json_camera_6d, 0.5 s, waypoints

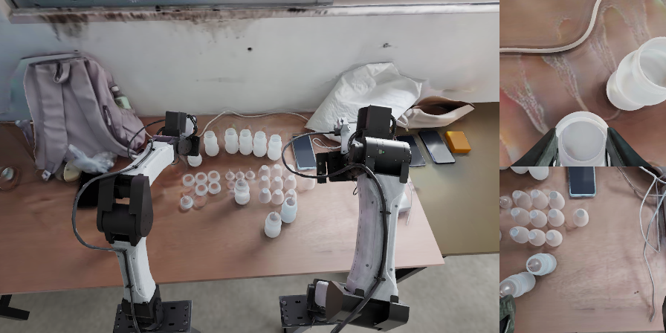R 222 6 722, 1 8 100, 100 -5 0, 98. L -208 -77 1044, 8 -9 99, 99 10 -7, 32. Camera 933, -1 -55 -83
{"right": {"position": [0.222, 0.006, 0.722], "rotation": [-0.054, -0.995, 0.083, 0.999, -0.054, -0.002], "gripper": 0.098}, "left": {"position": [-0.208, -0.077, 1.044], "rotation": [0.089, -0.991, -0.101, 0.993, 0.096, -0.067], "gripper": 0.032}}

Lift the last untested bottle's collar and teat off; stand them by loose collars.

{"right": {"position": [0.222, 0.005, 0.722], "rotation": [-0.054, -0.995, 0.082, 0.999, -0.054, -0.002], "gripper": 0.098}, "left": {"position": [-0.209, -0.077, 1.034], "rotation": [0.087, -0.992, -0.091, 0.993, 0.094, -0.070], "gripper": 0.062}}
